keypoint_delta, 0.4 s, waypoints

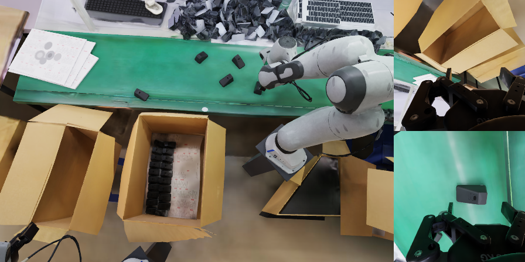R 353 1120 573, 0 100 0, -31 -1 -95, 88. L -562 792 -125, -30 87 39, -78 1 -62, 88. Camera 1198, 0 97 26, 100 0 0

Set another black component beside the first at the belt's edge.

R501532504501500499500500499
